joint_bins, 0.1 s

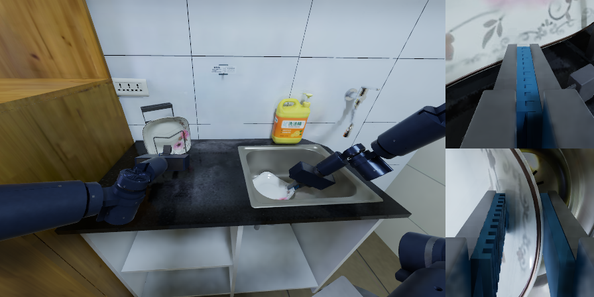R joints 46 44 72 101 39 15 -54, 496 -538 33, 41 20 -89, -42 -83 -38, 14. L joints -32 108 49 -73 -50 31 -116, 712 -48 206, 84 -34 -41, -38 -93 0, 0. Torso joints 268. Base. Head -23 31. Camera 143 -29 572, 79 -33 -52, -38 -92 1

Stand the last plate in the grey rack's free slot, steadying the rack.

128 128 128 128 128 128 128 0 128 128 128 128 128 128 128 0 128 128 128 128 128 128
